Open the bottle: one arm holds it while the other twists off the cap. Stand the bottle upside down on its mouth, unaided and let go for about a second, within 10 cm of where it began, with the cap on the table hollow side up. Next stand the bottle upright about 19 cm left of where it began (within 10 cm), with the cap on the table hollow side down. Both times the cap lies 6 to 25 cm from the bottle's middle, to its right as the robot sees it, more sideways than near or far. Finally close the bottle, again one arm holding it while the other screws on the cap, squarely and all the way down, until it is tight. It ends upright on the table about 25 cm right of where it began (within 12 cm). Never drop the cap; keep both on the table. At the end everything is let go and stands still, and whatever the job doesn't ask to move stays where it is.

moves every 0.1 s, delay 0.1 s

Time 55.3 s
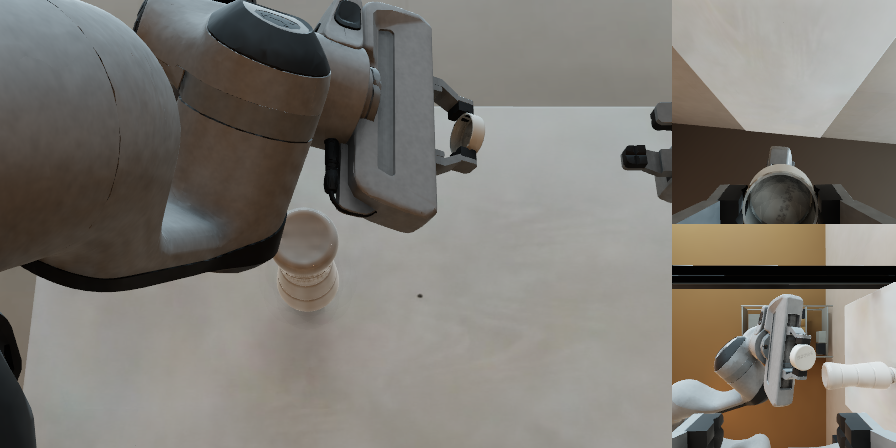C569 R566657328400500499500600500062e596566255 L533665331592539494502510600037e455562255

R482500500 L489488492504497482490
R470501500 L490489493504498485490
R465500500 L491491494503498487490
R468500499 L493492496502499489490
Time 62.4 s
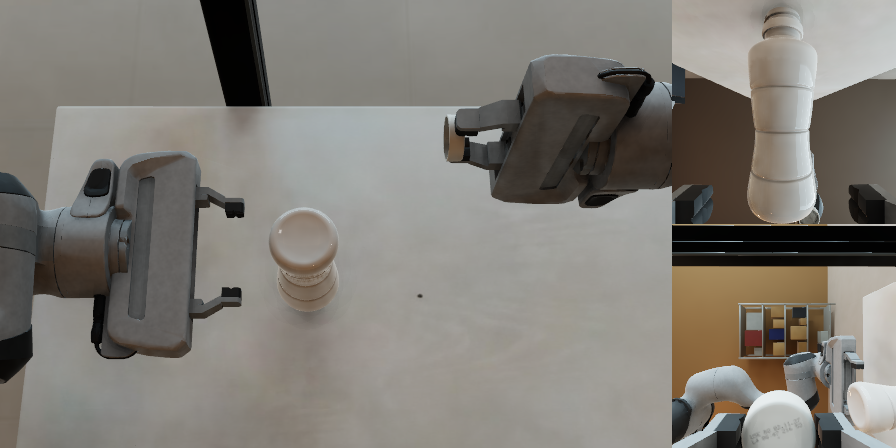C569 R527657328400500499500600500037e583562255 L482694314600501501499500600077e429580275

L499509500
L499508500
L500508499
L500508499
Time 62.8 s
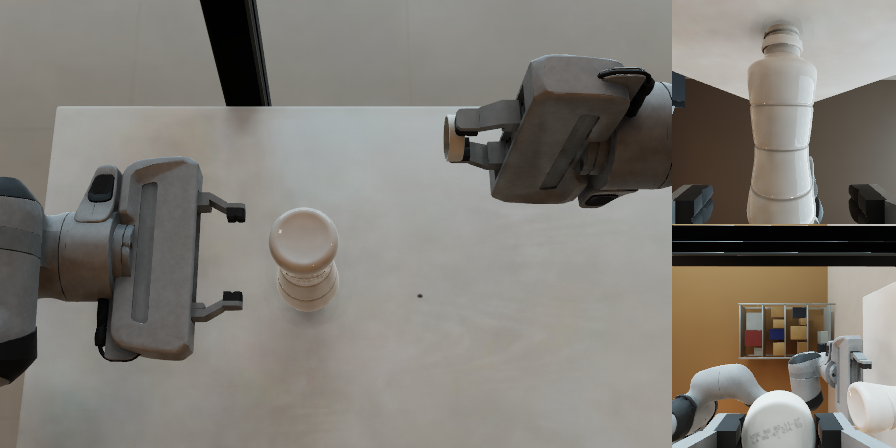C569 R527657328400500499500600500037e583562255 L481697314600501501499500600077e429583277

L500509499
L499507500
L499504500
hold
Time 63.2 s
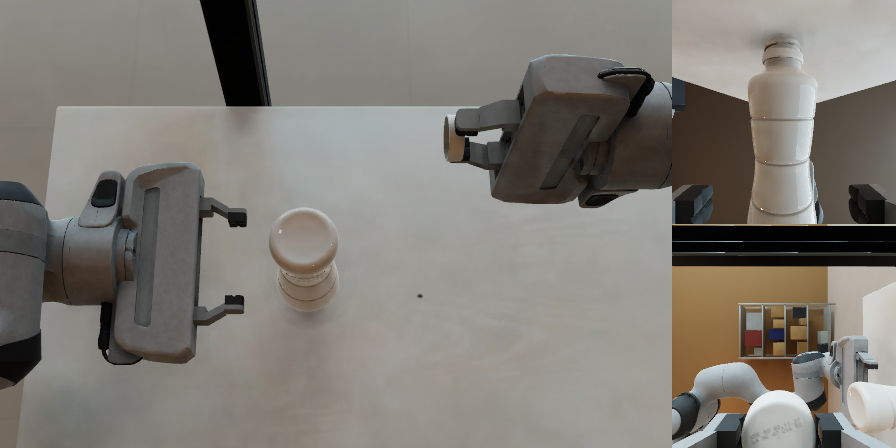C569 R527657328400500499500600500037e583562255 L481700314600501501499500600077e428585278

hold
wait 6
L509500500
L517500500
L525500500
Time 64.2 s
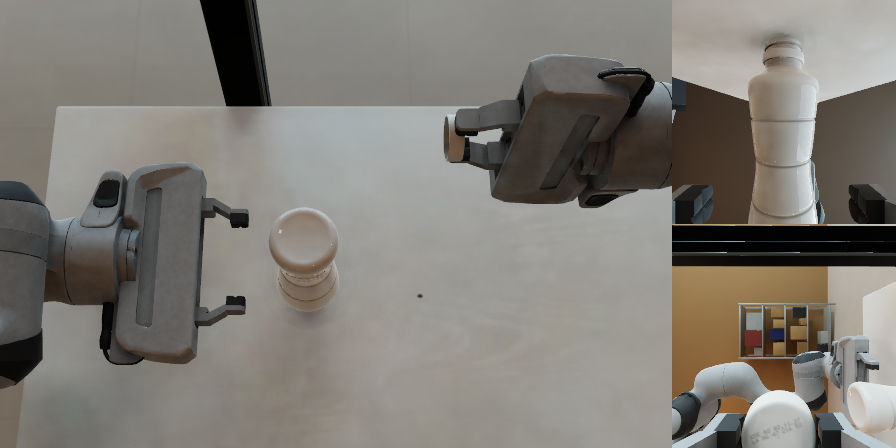C569 R527657328400500499500600500037e583562255 L483700314600500500500500600077e429585278

L524501500
L519500501
L514500501
L512500500
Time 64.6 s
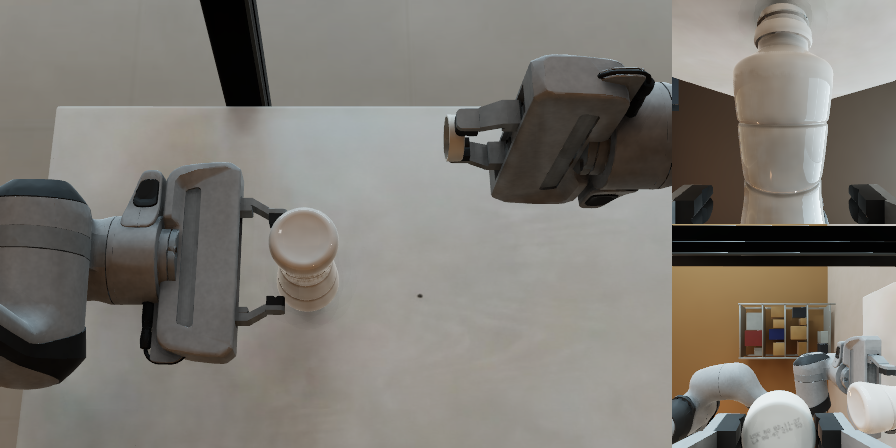C569 R527657328400500499500600500037e583562255 L492700314600500500500500600077e433585279

L508501500
L507501500
L506500501
L508500501
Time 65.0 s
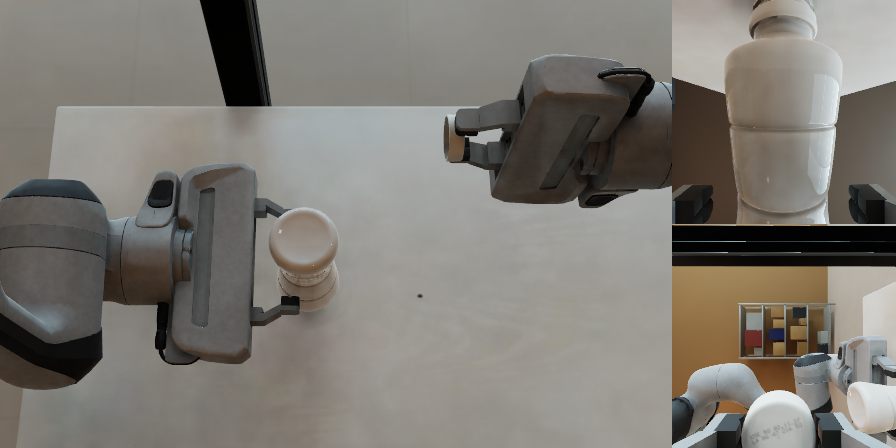C569 R527657328400500499500600500037e583562255 L495700314600500500500500600077e434585280

L508500500
L508500500
L506500500
L503501500
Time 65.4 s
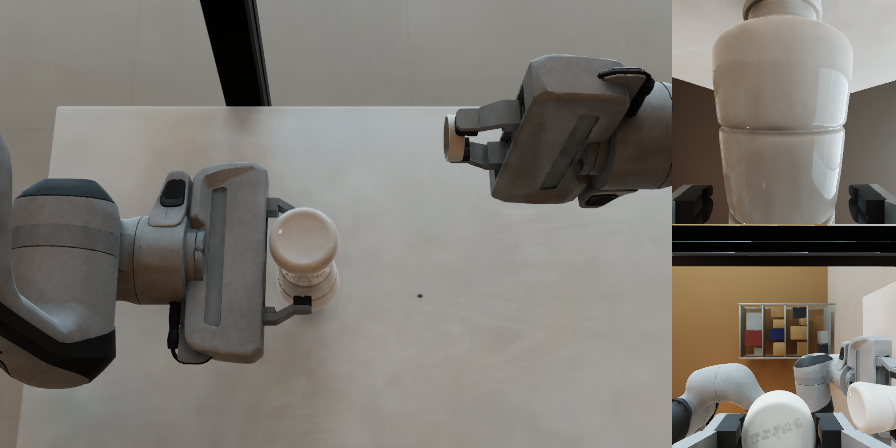C569 R527657328400500499500600500037e583562255 L498700314600500500500500600077e435585280

hold
hold
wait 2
L500500500500500500460
L500499500500500500460
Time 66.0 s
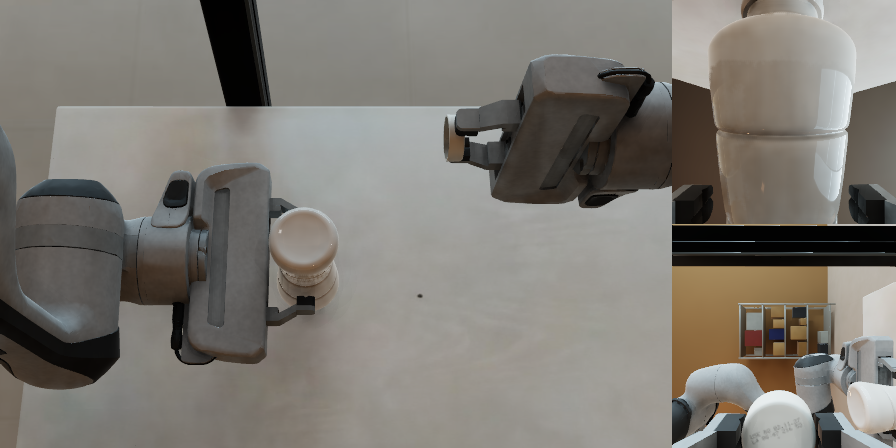C569 R527657328400500499500600500037e583562255 L499700314600501501499500600069e435586280

L500499500500500500460
L500500500500500500460
L500500500500500500460
L500500500500500500460
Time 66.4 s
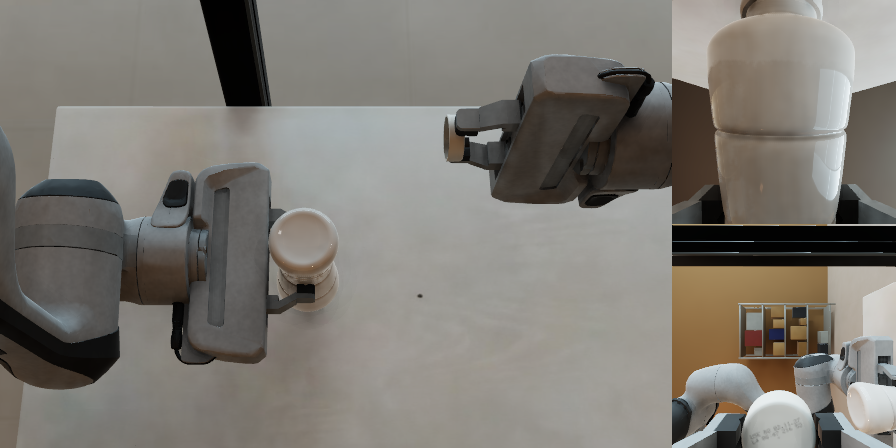C569 R527657328400500499500600500037e583562255 L499700314600500501499500600053e435585280

R499502500502498498490 L493495500
R498504499504496496490 L485491500
R497507499506494494490 L472488500493500500490
R497508498508492492490 L466490499487500499490
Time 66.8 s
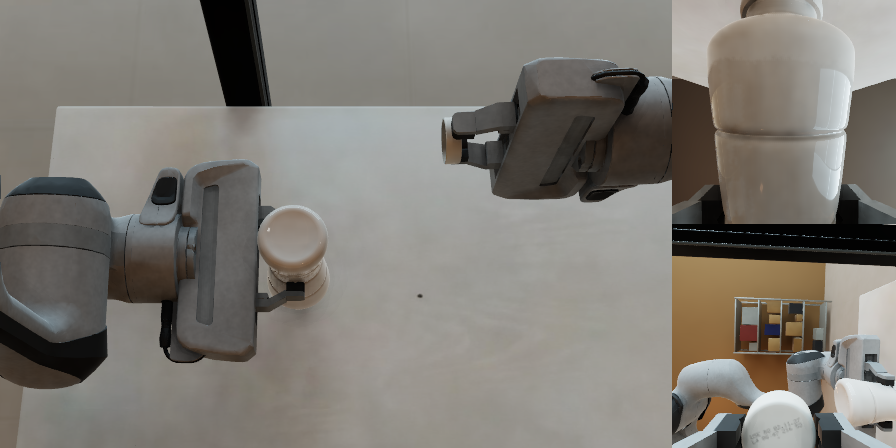C569 R527659327400505495504600505037e583562256 L495698315600501501499502600053e433584278

R498508499506493493490 L471493499489501499490
R498506499506494494490 L472496500489501500490
R499508498507493493490 L470497501487501500490
R498508498507493493490 L468497501488500500490
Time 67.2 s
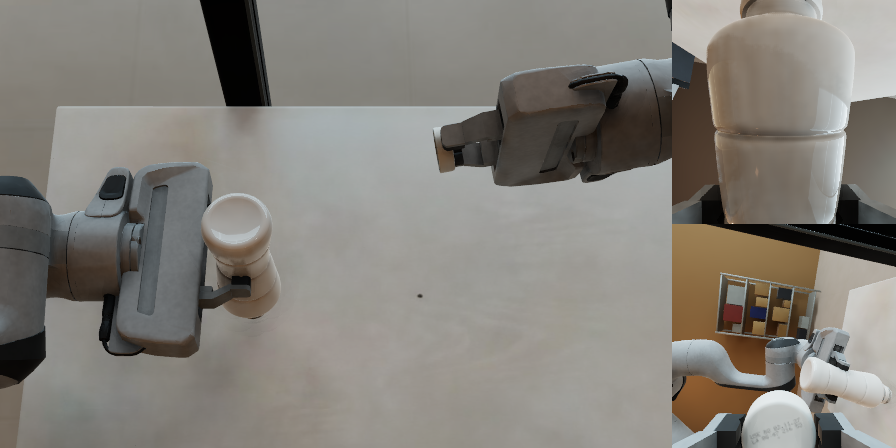C569 R526662327402516486514598516037e581563256 L482696314600500501499520598053e429582276

R497507500506493493490 L466498500488500499490
R498508498507493493490 L468498500487501500490
R498507499507493493490 L469498501488501500490
R498507499507493493490 L468499501487501500490
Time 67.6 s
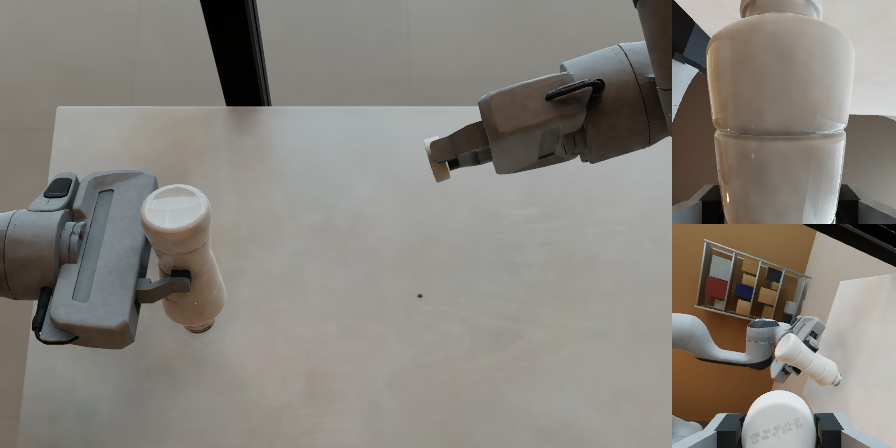C569 R525665326407528478521593529037e580563257 L468695314600501501499538592053e424582275

R498508498507493492490 L467499500486501499490
R498507498506494493490 L470499501488501499490
R497507497508492492490 L475499500486500499490
R497509498510490490490 L481499500483501500490
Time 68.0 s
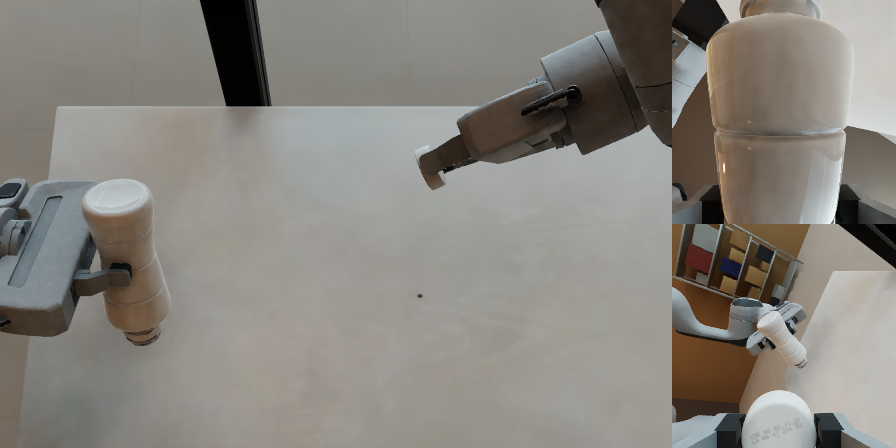C569 R524669326413541472527587541037e577562257 L455694314600500501499556583053e419584274

R496510498510490489490 L489499501468501500490
R496511498510490490490 L496499501454501500490
R498511497510490490490 L502500501451500500490
R498511497510490489490 L502500502452500500490
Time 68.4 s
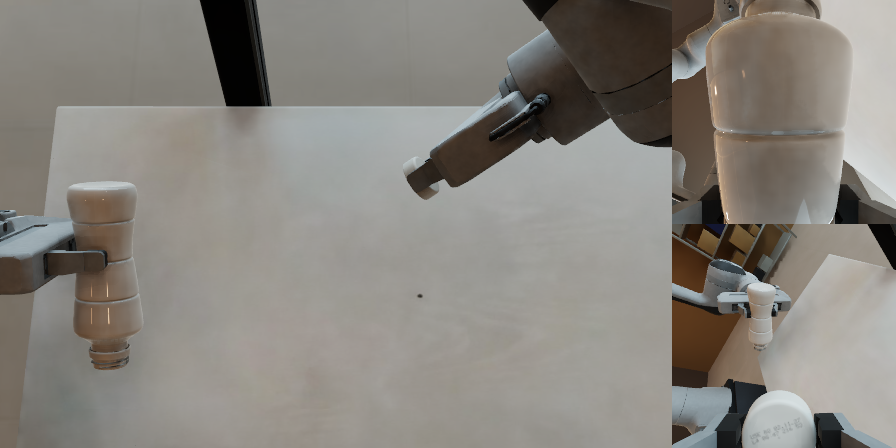C569 R522674325426558467532574559037e574562256 L451694314600500500500591541053e419584274

R496512497510490489490 L499499501452500499490
R494514497510490489490 L499499501451500499490
R490521497510490489490 L499500502451500500490
R486526497511490489490 L501500502452500500490
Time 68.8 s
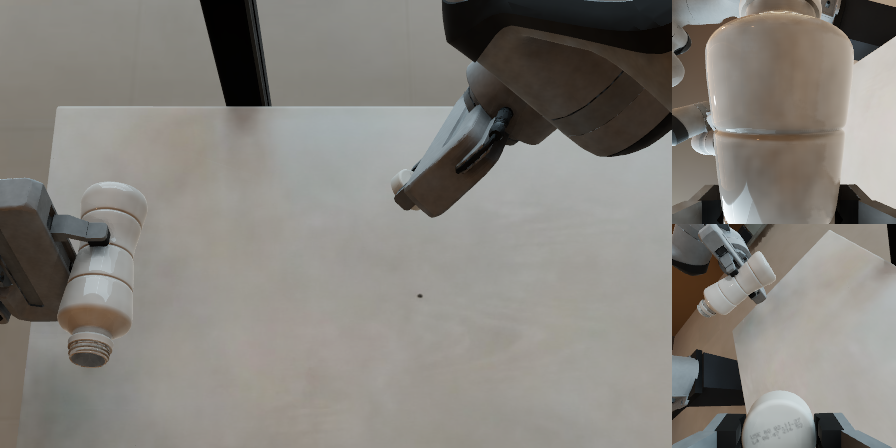C569 R520679324442574467532559574037e570561256 L451694314600500501501594467053e421585275

R482531497511490489490 L500499502452500500490
R483530498510490489490 L500499502451500500490
R484529499510490489490 L500499502451500500490
R484529499510490489490 L500499502452500500490
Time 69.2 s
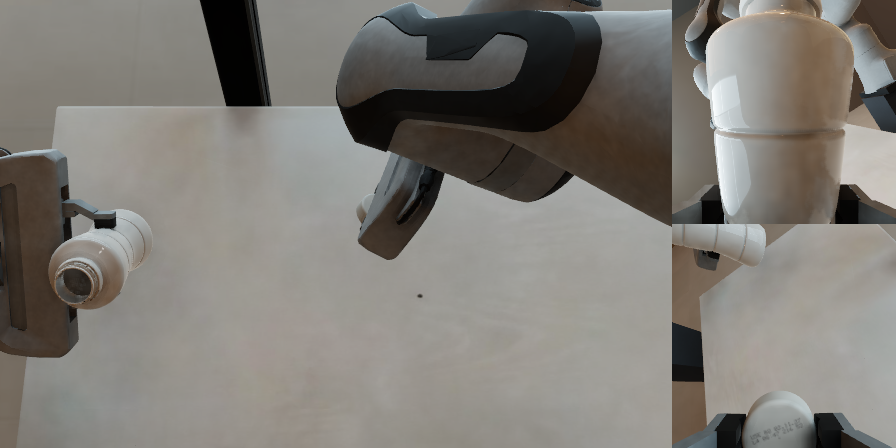C569 R512692323460587472526541587037e564564260 L451694314600500501501545411053e423585277

R484530499510491489490 L499509501465500500490
R484530498510491489490 L499517501478500499490
R485529499511490489490 L500519501490500499490
R484528500511490489490 L501513502
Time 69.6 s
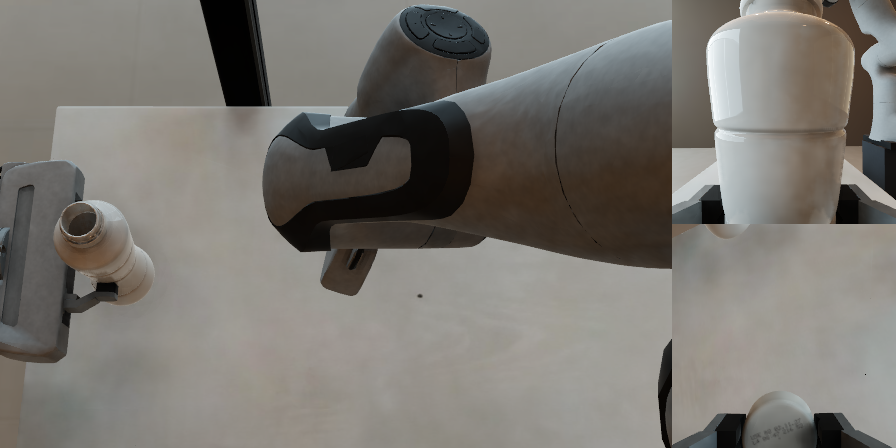C569 R505704323477596481517523596037e556570265 L451699314600500501501501400053e424588279

R483528501511491489490 L500509502
R484528501510491489490 L500511501
R492517501506495493490 L500508501
R496515502504498495490 L500508502
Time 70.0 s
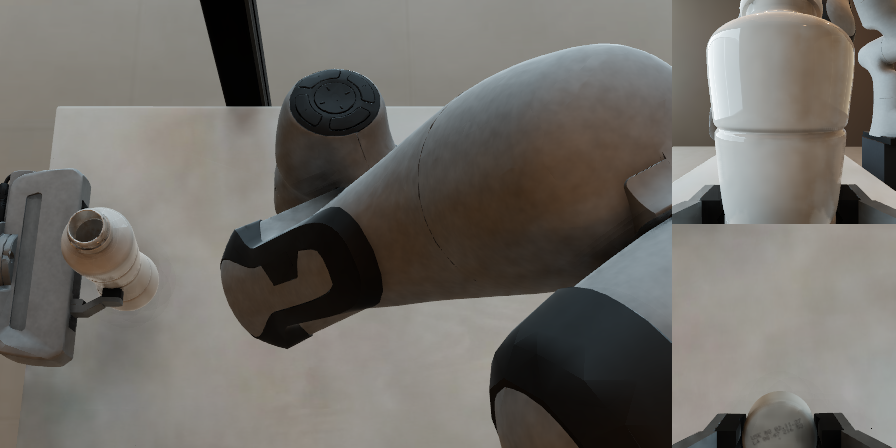C569 R497716322493600493505507600037e543576267 L451703315600500501501500400053e424592281

R499515503504497496490 L499509502
R496520500504497496490 L500513501
R494517498503498497490 L500511501
R499506502 L500505501
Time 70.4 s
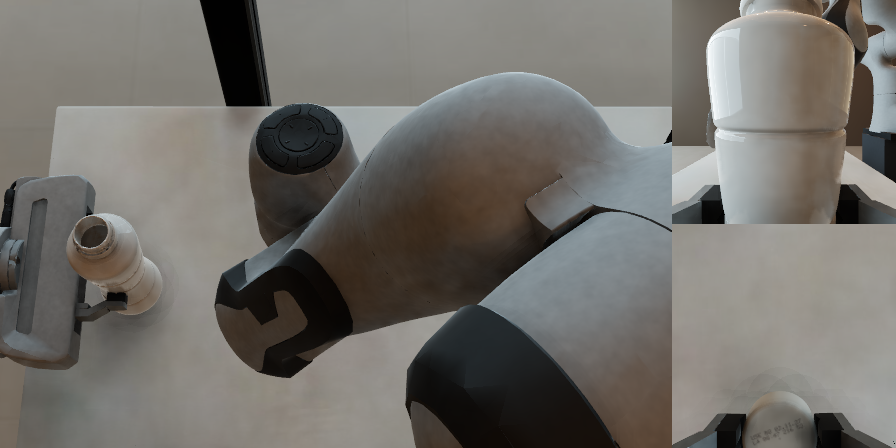C569 R495723322499600498500502600037e537581268 L451707315600500501501500400053e423596283

R501504503 L499504501
R501507501 L500506501
R501509500 L500508501
R501508501 L500507501
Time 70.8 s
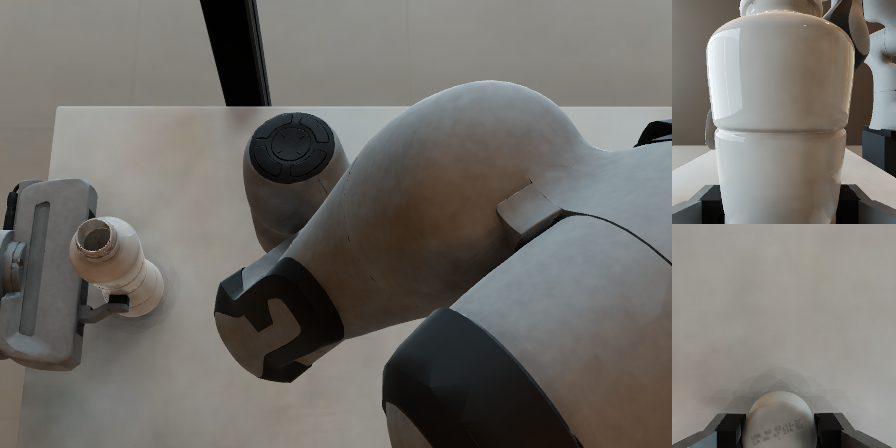C569 R495726322500600499499501600037e535583269 L451710315600500501501500400053e423597284

R501505501 L499505501
R501505501 L499505501
R501506501 L500506501
R501504501 L500504501
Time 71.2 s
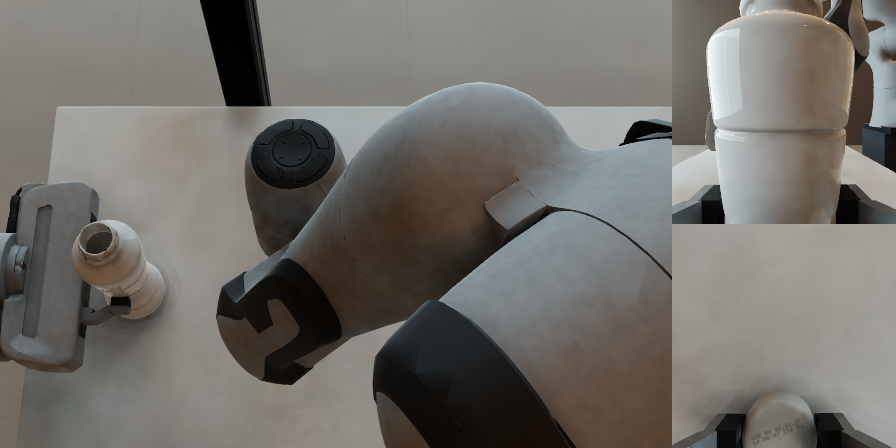C569 R495728322500600499499501600037e534585270 L451712315600500501501500400053e422599285

R501503501 L500503501
R501503501 L500503501
R501503501 L500503501
R501503501 L500503501
R501503501 L500503501
R501503501 L500503501
R501503501 L500503501
R501501501 L500501501
R501499501 L500500501
L500500501500500501526
L500500500500500501526
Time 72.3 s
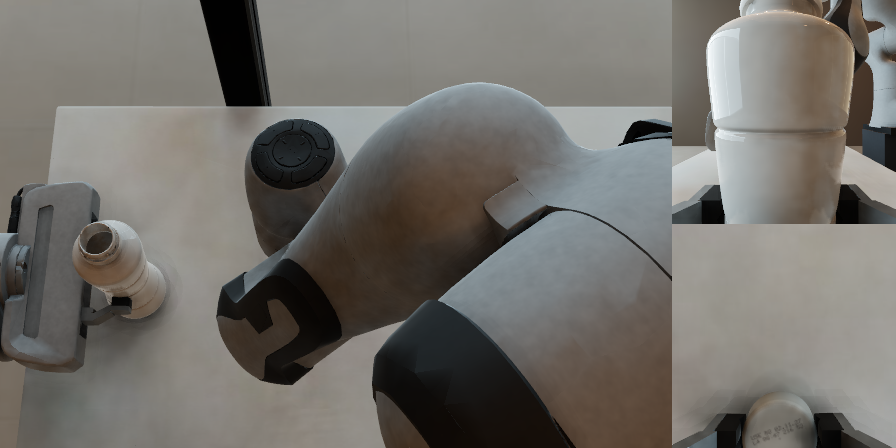C569 R495728322500600499499501600037e534585270 L451712315600499501501500400053e422600285

R501499500501500499514 L500500500500500501524
R501499500501500499508 L501498500500501500505
R500499500500500500508 L495496500
R501499500 L489495500
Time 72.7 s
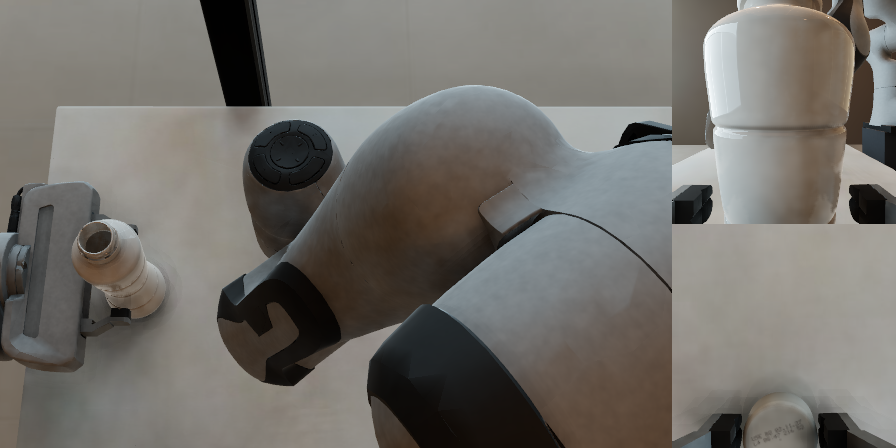C569 R495728322501600500499500600042e534585270 L451712315600500501501501400077e422600285

R501492500 L485495500
R500486499 L487496499
R499480498500500500518 L491497499
R500483499500500500518 L493498500
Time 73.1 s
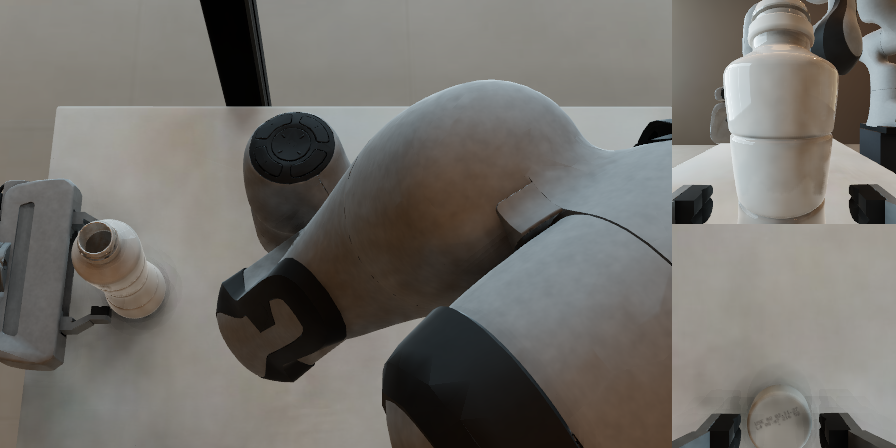C569 R495724323500600500499500600047e535582269 L446711315600500501501501400077e421599284

R500487499500500500510 L494498500
R500493499 L496498500
R500494499 L495498499
R500494499 L494498500
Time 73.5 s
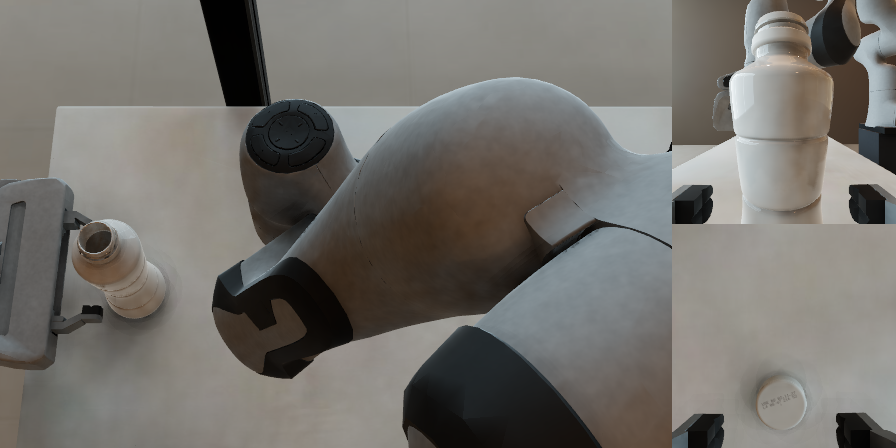C569 R495719322500600500499500600061e537579266 L444710315600500500500501400077e420599284

R500494500 L494498500
R500497500 L495498500
L495498499
L494498499
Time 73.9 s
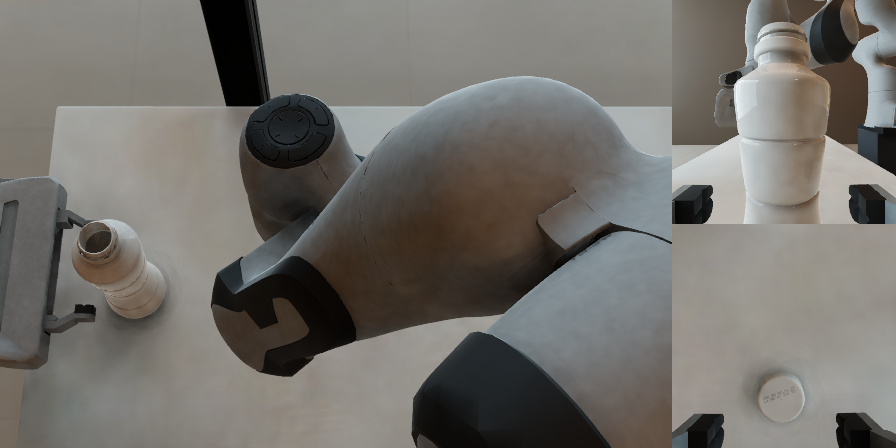C569 R495717322500600500499500600061e537577265 L442710315600500500500501400077e419599283

L493498499
L494498500
L496498500
L498499500
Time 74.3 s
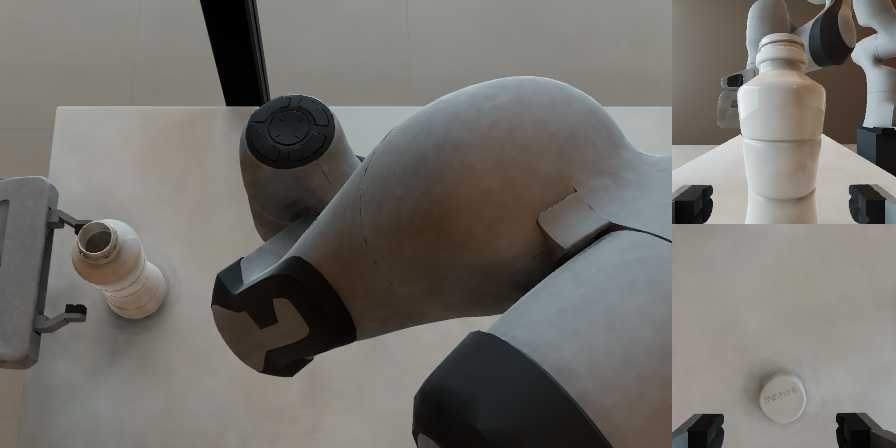C569 R495718322500600500499500600061e537577265 L440709315600500501501501400077e418599283

hold
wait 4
R500505500 L496503500
R500510500 L493506500
R500516500 L504507500
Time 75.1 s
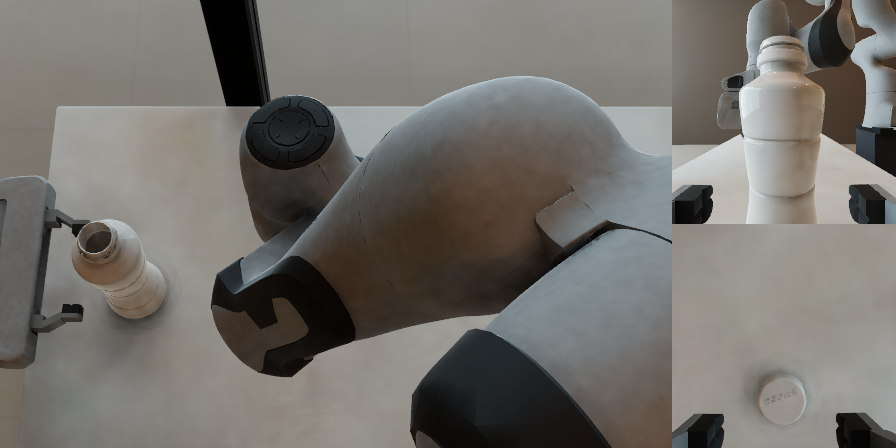C569 R495719322500600500499500600061e537578266 L439709315600500500500500400077e418600283

R500516501 L516505500
R500513502 L523504500
R501509502 L517504500
R501505501 L507501500
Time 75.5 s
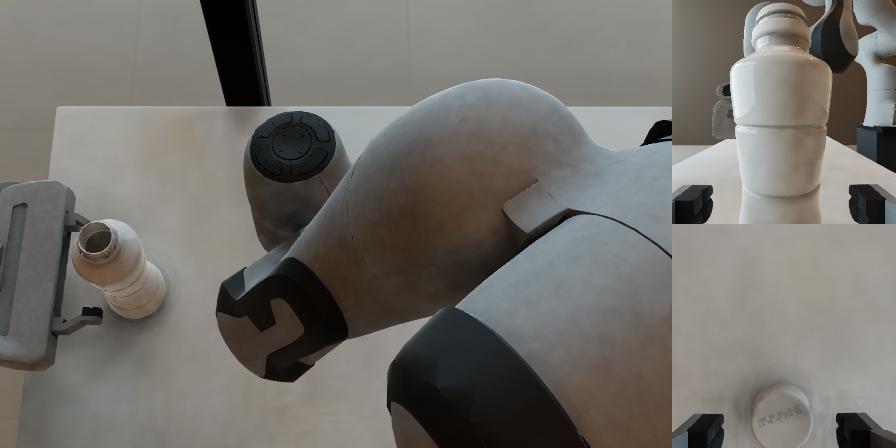C569 R495725322500600500499500600061e535582269 L445712315600500500500500400077e419601284

R501503500 L505500501
R500503500 L508500501
R500504501 L510500500
R500504501 L509500500
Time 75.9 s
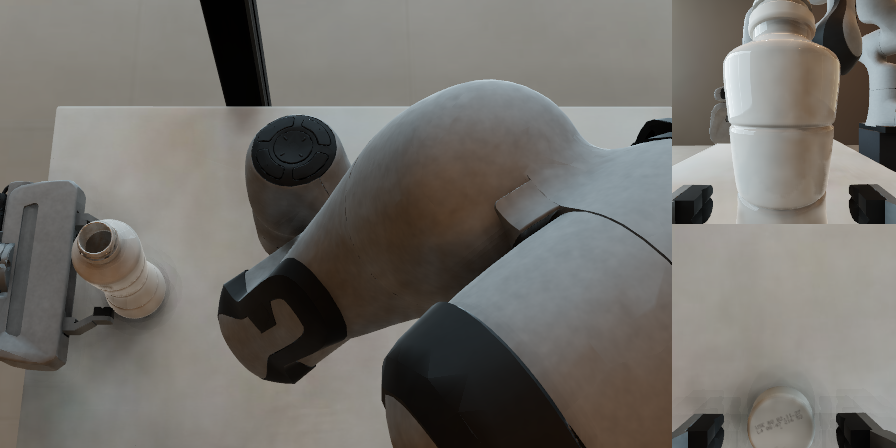C569 R495727322500600500499500600061e535584270 L447712315600500500500500400077e420601284

R501503501 L507499500
R501503500 L508500500
R501502500 L507500500
L504500500
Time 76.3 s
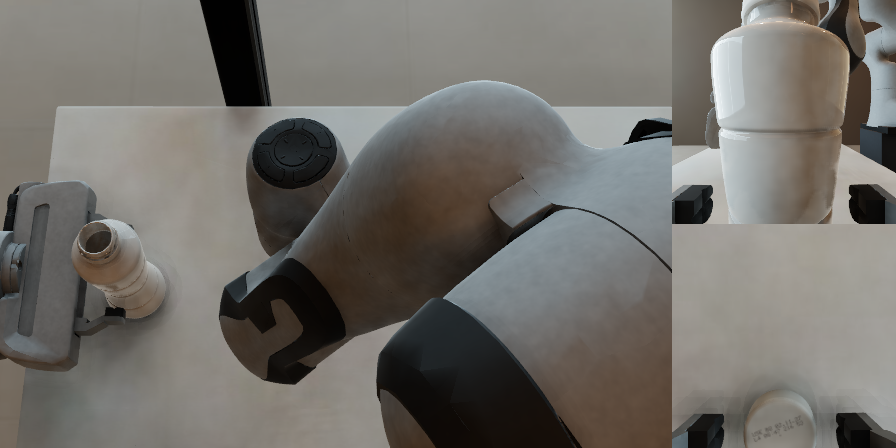C569 R495728322500600500499500600061e534585270 L450712315600500500500500400077e422600285

hold
hold
hold
hold
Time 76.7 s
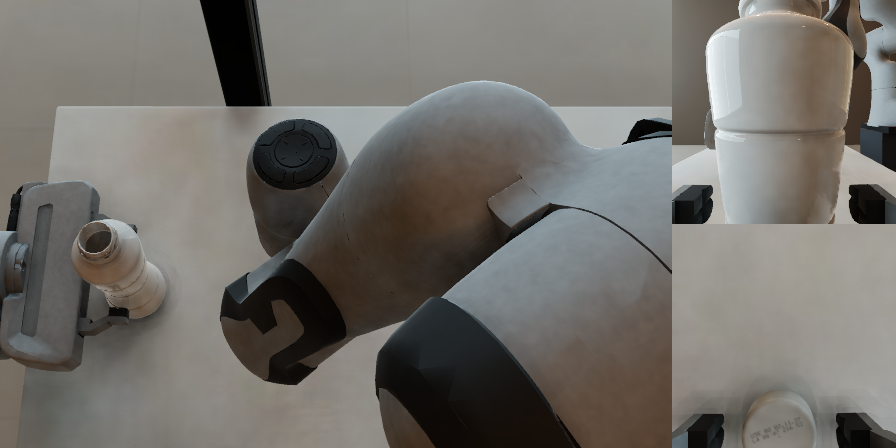C569 R495728322500600500499500600061e534585270 L451712315600500500500500400077e422600285

hold
hold
hold
R500500500500500500460 L500500500500500500460
R500500500500500500460 L500500500500500500460
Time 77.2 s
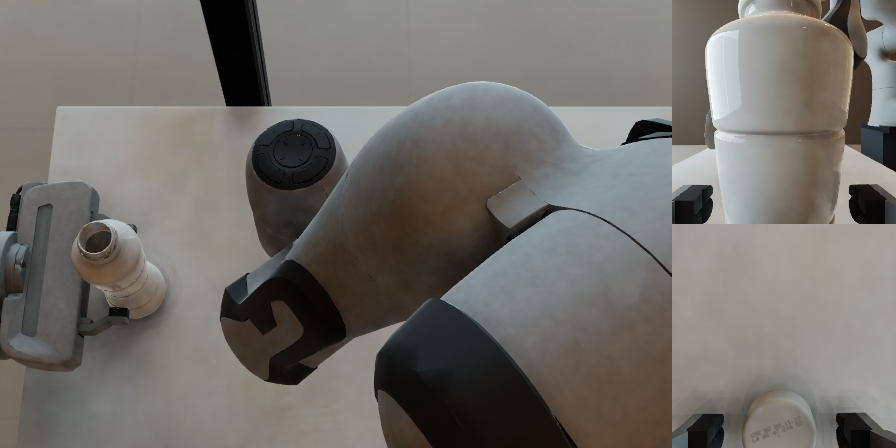C569 R495728322500600500499500600053e534585270 L451712315600500500500500400069e422600285

R500500500500500500460 L500500500500500500460
R500500500500500500463 L500500500500500500460
R500500500500500500463 L500500500500500500460
R500500500500500500463 L500500500500500500460
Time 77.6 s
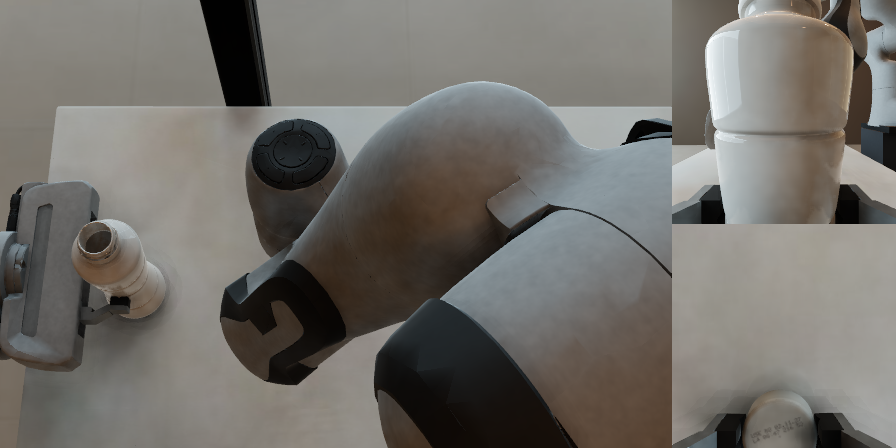C569 R495728322500600500499500600037e534585270 L451712315600500500500500400054e422600285

R502492500
R503484500
R507473499 L505497500
R511468498 L509494500
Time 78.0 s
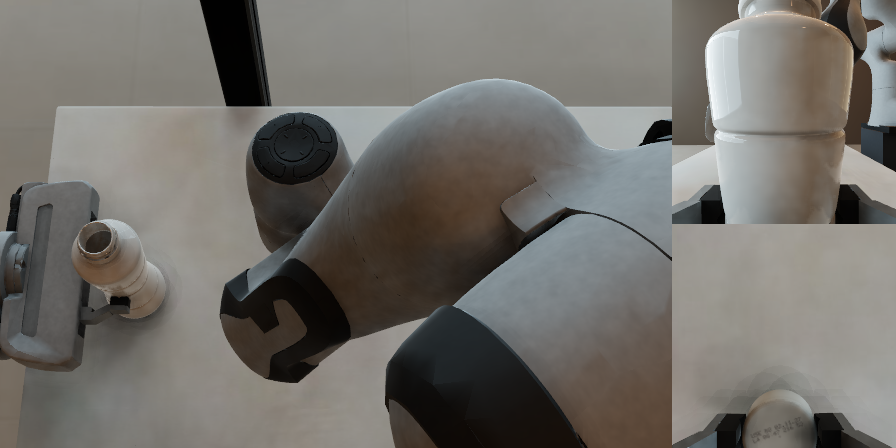C569 R496724323500600500499500600037e536581268 L451712315600500500500500400053e422599284

R511469498 L511492500
R512470498 L517492500
R513471497 L524492500
R515469496 L530492500
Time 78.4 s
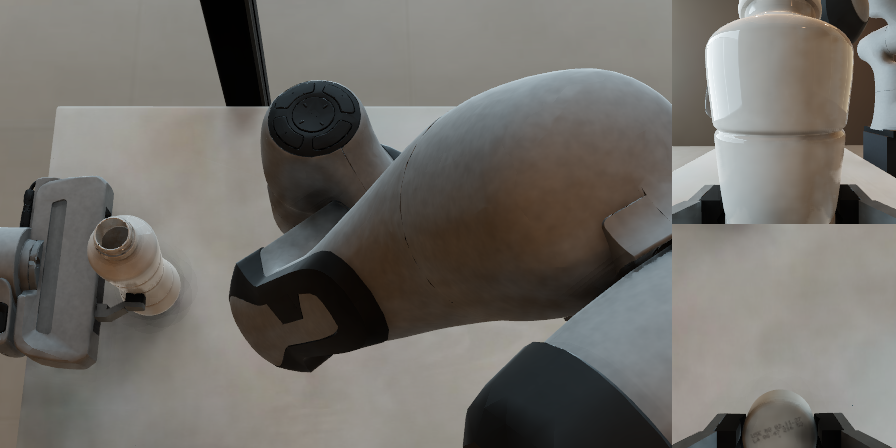C569 R501710322501600500499500600037e542572262 L457708315600500500500501400054e425596284

R509479497 L518495501
R508480497 L519497501
R511477497 L525499500
R516467498 L537500500
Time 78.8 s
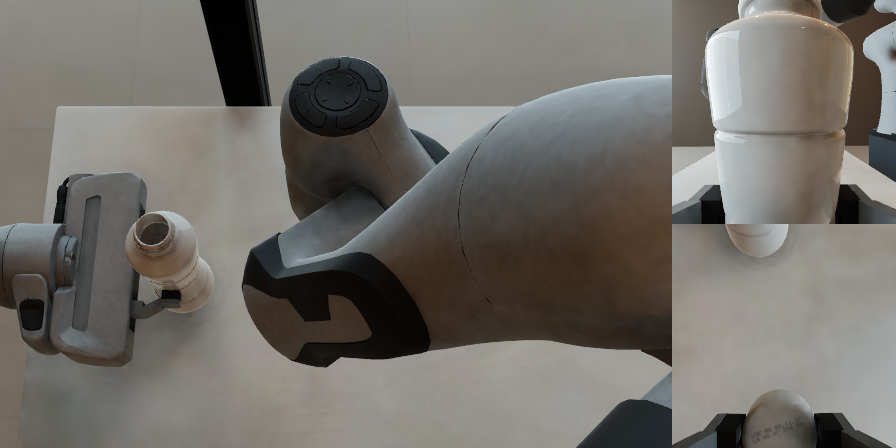C569 R506700321501600500499500600037e548565255 L467706315600500500500501400054e429593283

R511476498 L525500500
R508481497 L521500501
R511478497 L524499500
R516466497 L537500500
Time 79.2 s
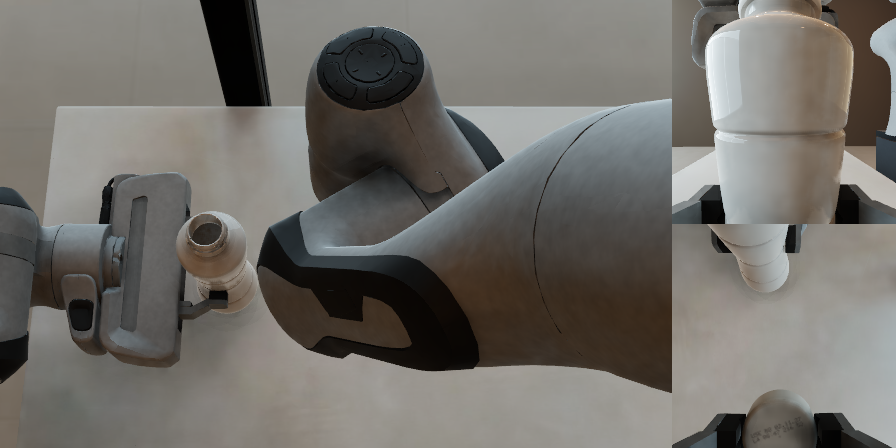C569 R511690321501600500499500600037e553559248 L478706315600500500500500400054e434592283

R510476497 L526500501
R508483497 L521500501
R511482498 L524499501
R517470498 L536500500
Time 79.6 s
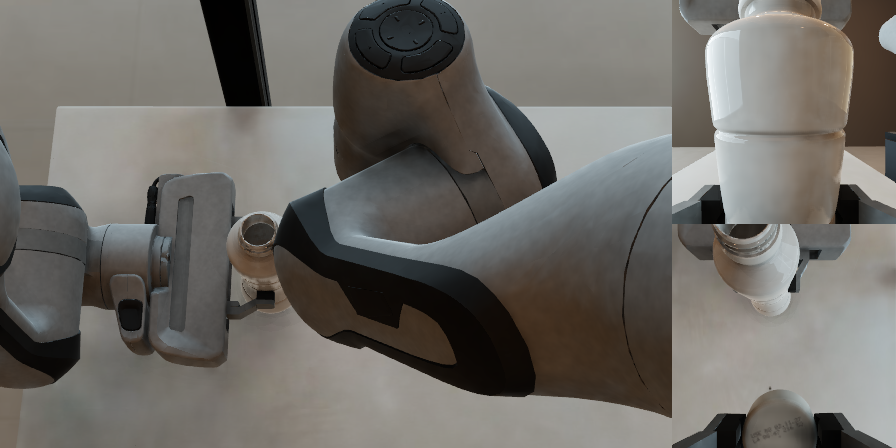C569 R516680320501600500499500600037e558555239 L490706315600500500500500400054e439591284

R511478497 L526501501
R510491497 L521500501
R513496498 L524499502
R518490499 L537500501
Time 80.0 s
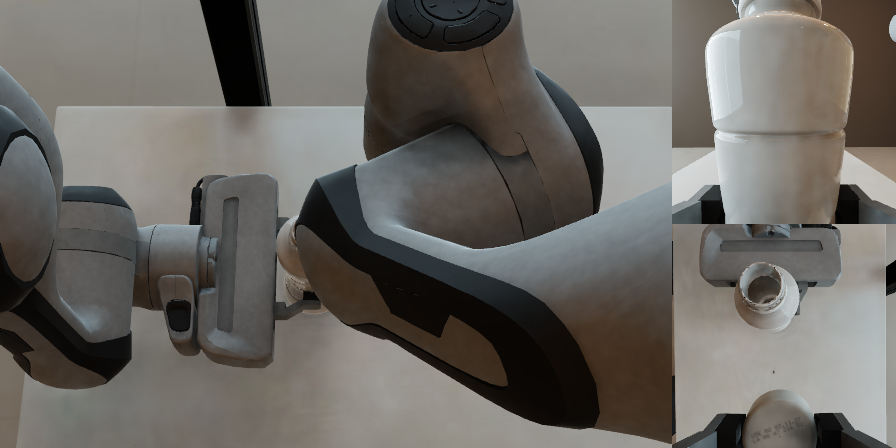C569 R521672319501600500499500600037e562552232 L502706315600500500500500400054e444591284

R512490498 L526501501
R511497497500501500490 L521501502
R514502498 L524501502
R520501498 L537501501
